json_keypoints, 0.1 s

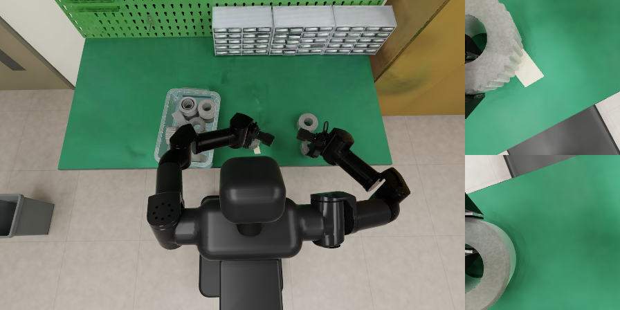R 374 -368 41, 6 15 -99, 92 -38 0, 30. L 430 -47 48, -4 -7 -100, -88 48 0, 34. Camera -34 40 1261, 32 0 -95, -3 -100 -1
{"right": {"points": [366.2, -385.9, 159.9, 350.5, -358.5, 41.4, 397.2, -377.9, 41.5]}, "left": {"points": [435.1, -38.3, 167.9, 406.2, -33.8, 48.4, 453.5, -59.9, 48.2]}}

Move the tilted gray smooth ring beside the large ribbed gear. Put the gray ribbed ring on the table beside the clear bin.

{"right": {"points": [367.0, -386.6, 156.1, 358.5, -362.3, 37.6, 391.3, -375.9, 37.8]}, "left": {"points": [434.9, -39.3, 159.5, 413.7, -39.2, 40.0, 445.2, -56.5, 39.8]}}
